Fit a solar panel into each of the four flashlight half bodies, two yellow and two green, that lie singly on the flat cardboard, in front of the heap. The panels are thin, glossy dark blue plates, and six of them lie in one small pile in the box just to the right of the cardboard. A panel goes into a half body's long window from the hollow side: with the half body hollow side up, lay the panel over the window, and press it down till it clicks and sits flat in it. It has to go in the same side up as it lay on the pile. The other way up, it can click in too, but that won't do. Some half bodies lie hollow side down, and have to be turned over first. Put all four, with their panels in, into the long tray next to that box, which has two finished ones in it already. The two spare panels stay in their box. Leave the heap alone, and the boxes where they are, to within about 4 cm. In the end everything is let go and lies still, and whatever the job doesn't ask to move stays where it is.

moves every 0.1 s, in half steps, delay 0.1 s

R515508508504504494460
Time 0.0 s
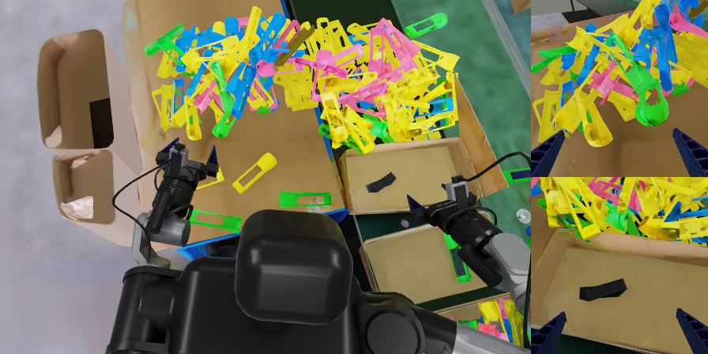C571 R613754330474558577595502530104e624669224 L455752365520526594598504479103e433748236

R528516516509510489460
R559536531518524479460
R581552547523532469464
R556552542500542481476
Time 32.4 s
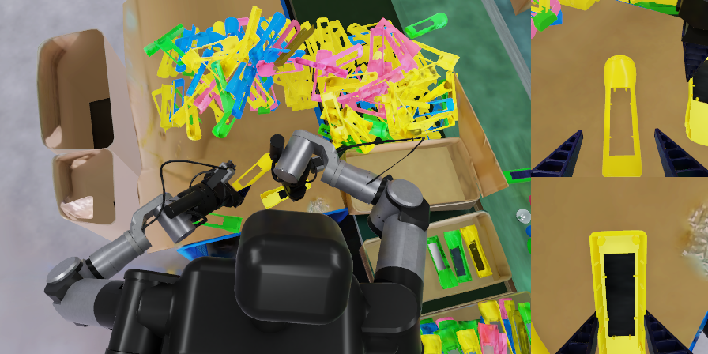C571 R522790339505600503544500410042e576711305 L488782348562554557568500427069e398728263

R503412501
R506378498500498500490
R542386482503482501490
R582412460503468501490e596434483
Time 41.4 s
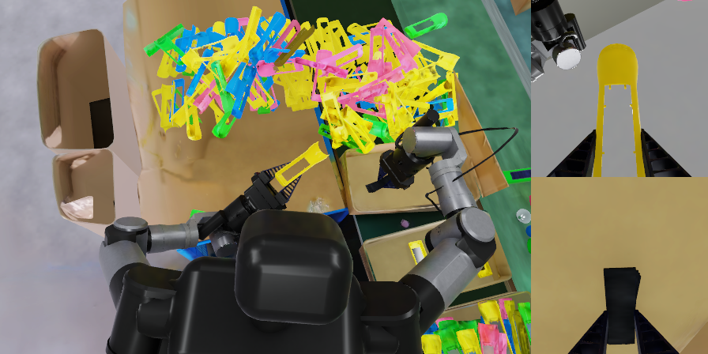C571 R597793347491600498551503414026e607705289 L525739340574458553438488577041e422735288

R500466500
R497426503501500502506
R493394504
R470378506
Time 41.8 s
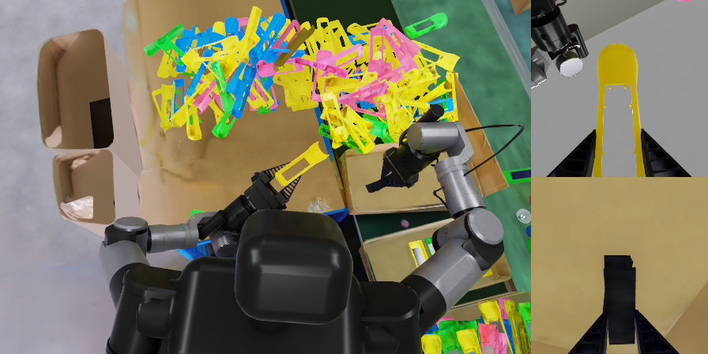C571 R597786346491600496550502414026e609702288 L525739340574458553438488577041e422735288

R448380501503496501500
R422392499505492503500
R410402496506492504500
R401410493504492505500
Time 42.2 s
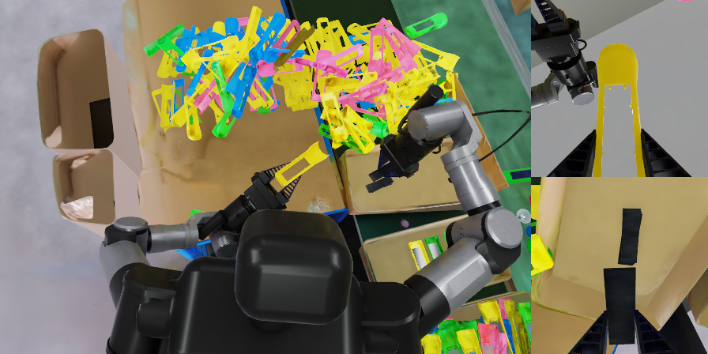C571 R586761345489599498552504415026e612692288 L525739340574458553438488577041e422735288

R401410495505492503500
R397412494505492503500
R399412494503492503500e473452534
R396416492504490505500e468446536
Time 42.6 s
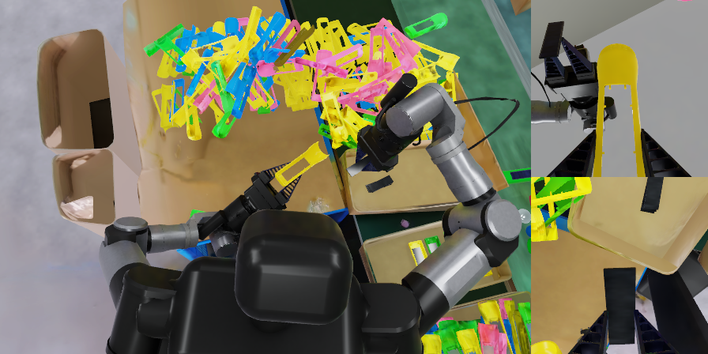C571 R565743343487599499555506417026e609687293 L525739340574458553438488577041e422735288

R397420494505492503500
R389438490505492503500
R384454488503490503500
R399478487503492503500e452470533
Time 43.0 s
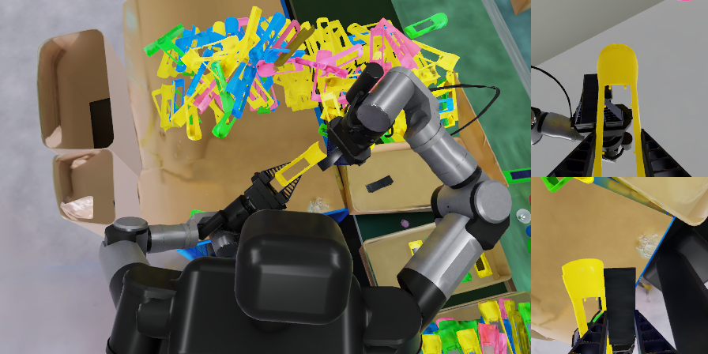C571 R543729342484599501559510420026e600679301 L525739340574458553438488577041e422735288

R413494491503494503500e461470523
R448502494
R465502495
R485500499
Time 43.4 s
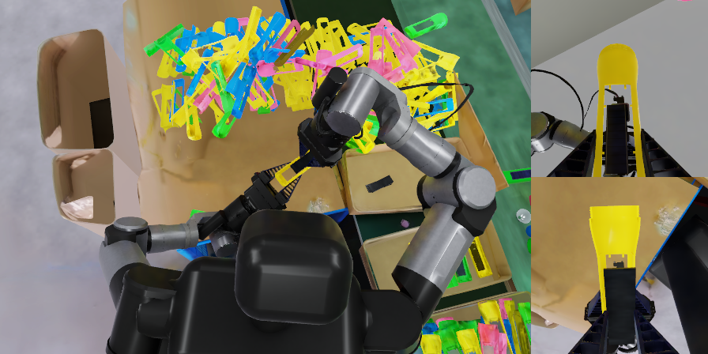C571 R528728340483598502562512422026e593676306 L525739340574458553438488577041e422735288

R494498500e498488501
Re501488497
hold
hold
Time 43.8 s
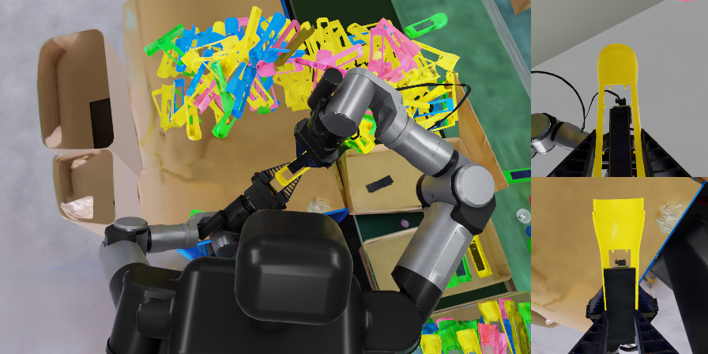C571 R527728340483599502562512422026e592675306 L525739340574458553438488577041e422735288

hold
R496514501
R494532500
R493546498
R491548499
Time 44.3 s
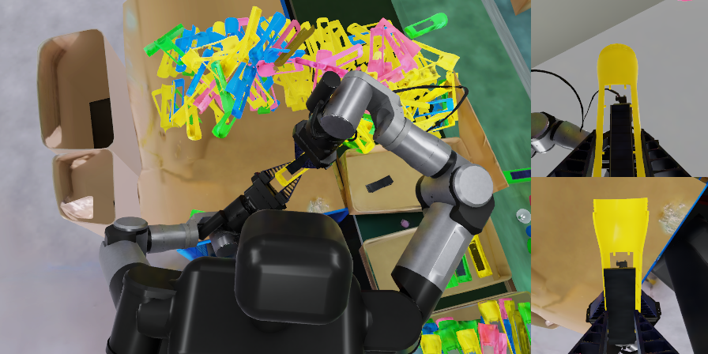C571 R526731340483598502562513422026e592676306 L525739340574458553438488577041e422735288

R493534498e500502500
R497522497e502494499
R500508500
R500504500
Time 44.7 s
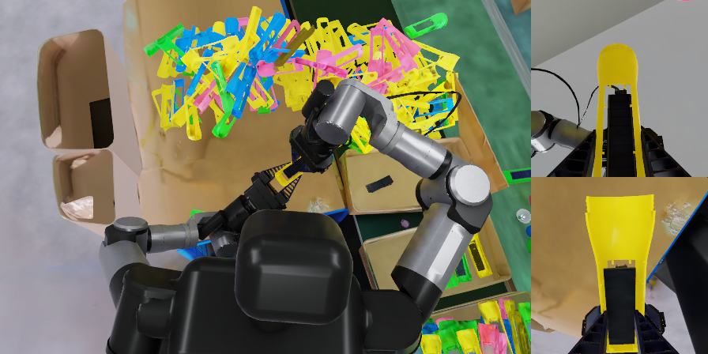C571 R525737340483598502561512422026e592677306 L525739340574458553438488577041e422735288

hold
hold
R500500500500500500514
R500500500500500500508
